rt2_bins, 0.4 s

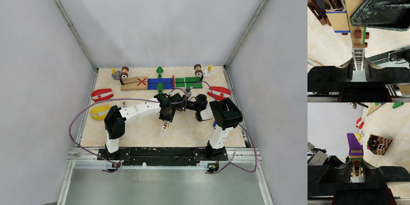R 295 -77 119, 34 94 -10, 20 -17 -97, 31. L 190 -37 124, 19 -15 -97, -34 -94 8, 31. Camera -156 12 972, 49 4 -87, 1 -100 -4

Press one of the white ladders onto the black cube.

0 129 127 125 126 127 123 255 128 128 133 128 128 128 255
